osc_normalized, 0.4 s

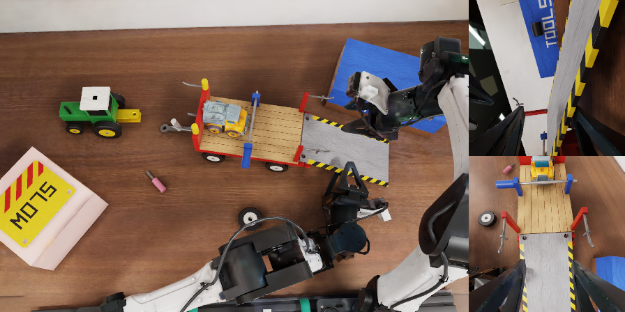R 368 -219 195, 17 67 -73, 97 -26 -1, 49. L 301 -237 63, 98 -18 1, 4 17 -98, 52. Camera 23 28 898, 36 -2 -93, -4 -100 0

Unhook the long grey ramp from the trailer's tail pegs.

[0.000, 0.000, 0.000, 0.000, 0.000, 0.000, 0.01, 0.010, -0.001, -0.003, 0.000, 0.000, 0.000, -0.04]
